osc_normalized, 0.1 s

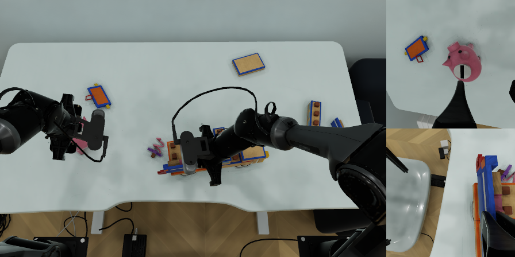R 217 -3 131, -7 50 -86, 99 17 2, 6. L 280 286 188, 24 6 -97, -97 8 -24, 58. Camera -3 6 854, 40 -1 -92, 0 -100 1

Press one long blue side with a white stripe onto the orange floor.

[0.000, 0.000, 0.000, 0.000, 0.000, 0.000, 1.00, 0.000, 0.000, 0.000, 0.000, 0.000, 0.000, -0.17]
